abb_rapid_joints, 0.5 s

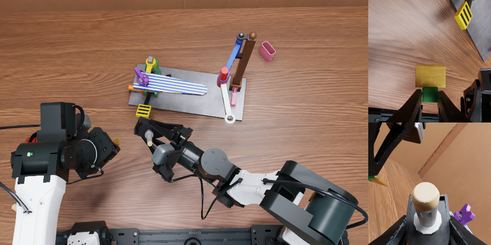R joints 54 100 27 76 -2 -40, 257 107 188, 56 83 5, 61 -46 64, 40. L joints 2 61 57 -69 22 -37, 210 196 185, 28 -36 -89, 52 -72 46, 15. Camera 27 32 912, 33 -1 -95, -2 -100 0
T_ROB_R: MoveAbsJ [54.0,99.9,27.4,75.5,-2.4,-40.0], vmax, fine, tool0;
T_ROB_R: g_MoveTo 39.8;
T_ROB_L: MoveAbsJ [1.8,61.2,57.0,-69.0,21.5,-37.4], vmax, fine, tool0;
T_ROB_L: g_MoveTo 15.0;

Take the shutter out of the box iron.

T_ROB_R: g_MoveTo 0.0;
T_ROB_L: MoveAbsJ [-6.0,67.4,47.5,-52.5,1.0,-39.7], vmax, fine, tool0;
T_ROB_L: g_MoveTo 0.0;
